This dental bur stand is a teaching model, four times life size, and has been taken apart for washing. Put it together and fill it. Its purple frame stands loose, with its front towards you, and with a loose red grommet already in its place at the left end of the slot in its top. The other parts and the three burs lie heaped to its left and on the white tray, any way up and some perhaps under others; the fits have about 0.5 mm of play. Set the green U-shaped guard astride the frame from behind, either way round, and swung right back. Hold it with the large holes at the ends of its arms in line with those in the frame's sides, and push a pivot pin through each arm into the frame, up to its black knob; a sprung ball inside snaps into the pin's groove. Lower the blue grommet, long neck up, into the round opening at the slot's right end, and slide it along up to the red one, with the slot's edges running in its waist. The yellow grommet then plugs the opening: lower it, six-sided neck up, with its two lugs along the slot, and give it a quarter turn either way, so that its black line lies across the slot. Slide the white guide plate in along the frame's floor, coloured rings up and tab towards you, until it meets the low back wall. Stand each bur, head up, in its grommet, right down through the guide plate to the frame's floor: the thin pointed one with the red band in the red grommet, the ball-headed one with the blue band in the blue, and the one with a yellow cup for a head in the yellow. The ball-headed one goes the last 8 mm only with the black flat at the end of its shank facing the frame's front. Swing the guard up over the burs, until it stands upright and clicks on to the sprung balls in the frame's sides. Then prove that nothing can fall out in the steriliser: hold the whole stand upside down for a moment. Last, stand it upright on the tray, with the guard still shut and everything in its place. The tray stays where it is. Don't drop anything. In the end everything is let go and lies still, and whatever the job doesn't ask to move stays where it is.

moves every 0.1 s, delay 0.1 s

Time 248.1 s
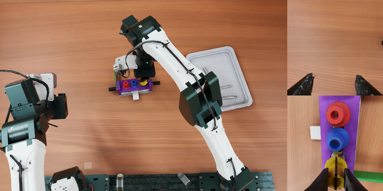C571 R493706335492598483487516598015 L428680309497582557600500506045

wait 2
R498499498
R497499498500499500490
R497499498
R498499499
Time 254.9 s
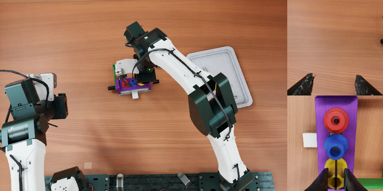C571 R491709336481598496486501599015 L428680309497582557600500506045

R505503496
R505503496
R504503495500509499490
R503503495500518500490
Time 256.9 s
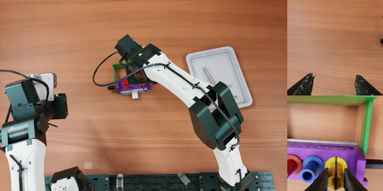C571 R492709337495598520598502517015 L428680309497582557600500506045

R503503496499503499490
R503503495
R503503496
R503503496
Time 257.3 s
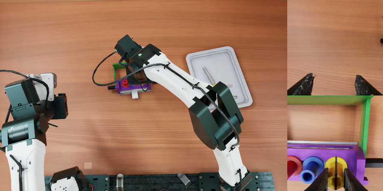C571 R492709337495598520599502514015 L428680309497582557600500506045

R503502496
R503502496
R503502496
R503502496
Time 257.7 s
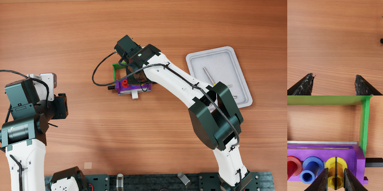C571 R492709337496598521599502513015 L428680309497582557600500506045

R502502496
R502502497
R502502497
R502501499
R501501500500500501490
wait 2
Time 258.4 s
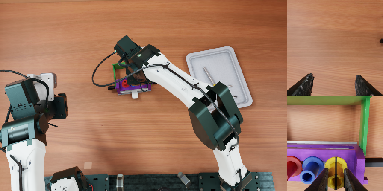C571 R492709337496598521599501513015 L428680309497582557600500506045

hold
hold
R501501500500500500514
R501501500500500500509
R501500500500500500507
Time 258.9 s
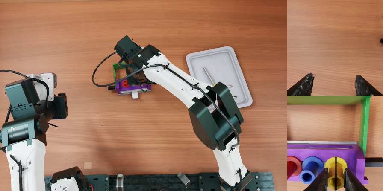C571 R493709336497598520599500513021 L428680309497582557600500506045

R497495505
R497495506
R497495506
R497495505
R497495505
R497495504
R497495504
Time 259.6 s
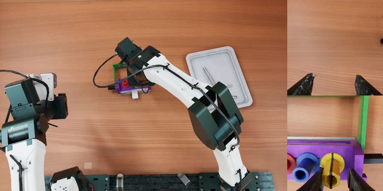C571 R493710335498598519599500513025 L428680309497582557600500506045

R497495503
R498495503
R498496503
R499497502
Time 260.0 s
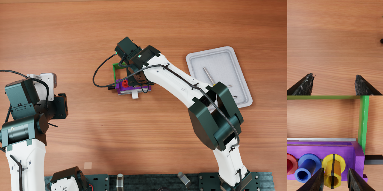C571 R493710336497598519599500513025 L428680309497582557600500506045

R499498501
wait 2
R501495499
R501491497
R501486496
